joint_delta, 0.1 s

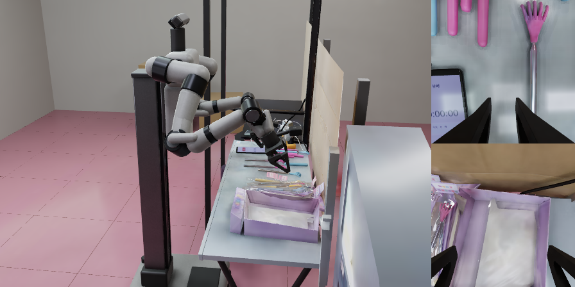R joints 10 36 31 -134 65 89 19, 467 -346 241, 55 1 -83, 0 -100 -1, 89. L joints 25 31 17 -135 28 87 -1, 383 302 72, 30 -1 -95, -4 -100 0, 24. Torso joints 685. Base. Camera 370 -1763 828, -10 93 -34, 99 11 0

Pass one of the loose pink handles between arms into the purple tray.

L446529488557504488474501 B500500500
